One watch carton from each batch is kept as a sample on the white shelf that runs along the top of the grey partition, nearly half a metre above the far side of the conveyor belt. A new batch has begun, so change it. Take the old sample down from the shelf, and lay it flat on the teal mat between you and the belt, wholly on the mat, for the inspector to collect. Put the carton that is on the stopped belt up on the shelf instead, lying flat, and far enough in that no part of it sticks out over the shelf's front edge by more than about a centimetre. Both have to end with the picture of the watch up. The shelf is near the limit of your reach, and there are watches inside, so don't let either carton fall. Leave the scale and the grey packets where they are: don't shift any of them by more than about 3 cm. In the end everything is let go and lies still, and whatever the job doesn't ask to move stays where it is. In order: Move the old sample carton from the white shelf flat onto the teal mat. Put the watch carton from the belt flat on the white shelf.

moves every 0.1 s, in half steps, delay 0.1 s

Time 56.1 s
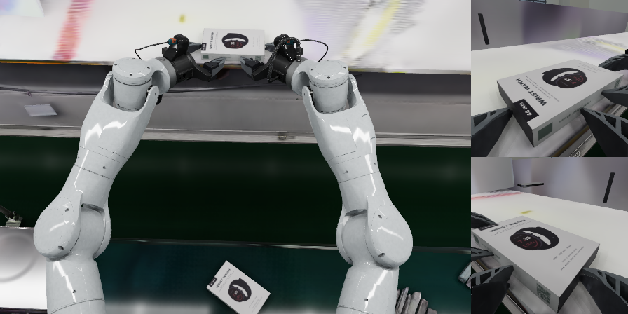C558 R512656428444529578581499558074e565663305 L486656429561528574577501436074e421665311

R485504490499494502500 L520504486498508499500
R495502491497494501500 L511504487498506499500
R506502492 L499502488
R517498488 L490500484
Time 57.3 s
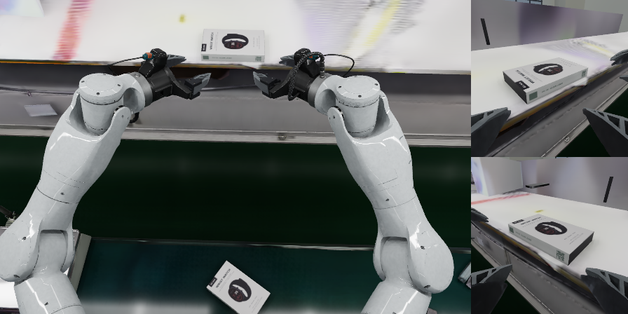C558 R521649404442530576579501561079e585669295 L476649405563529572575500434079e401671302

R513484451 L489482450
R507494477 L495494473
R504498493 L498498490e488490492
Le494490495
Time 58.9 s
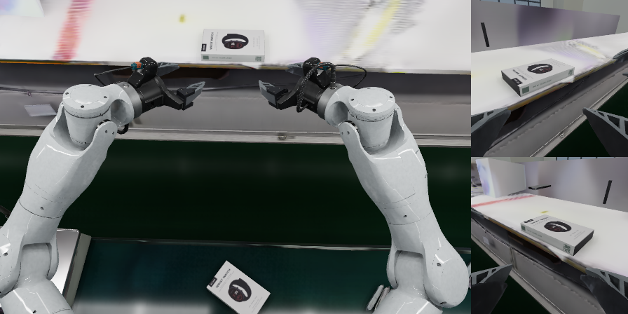C558 R522647397442530576579500561079e590671291 L475647399564529571574500433079e395671298

hold
hold
hold
hold
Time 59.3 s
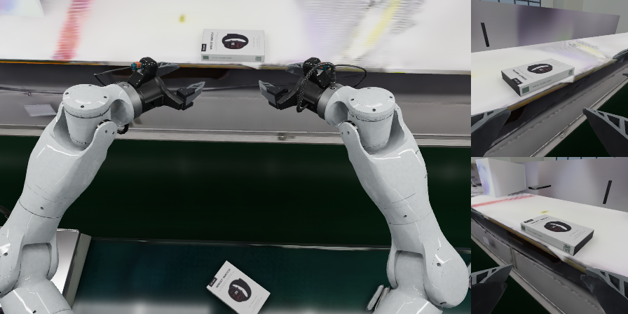C558 R522647397442530576579500561079e590671291 L475647399564529571574500433079e395671298

done
